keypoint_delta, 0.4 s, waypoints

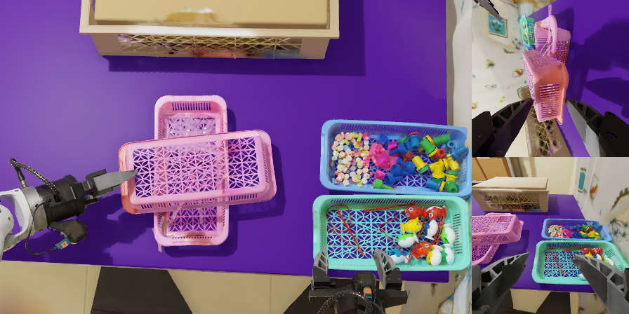R 188 1201 95, 1 59 80, 100 1 -2, 79. L -196 1275 241, 84 39 38, -40 91 -4, 55. Camera 1343, 0 98 21, 100 0 0

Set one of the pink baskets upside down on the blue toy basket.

L503477499506482502491517502
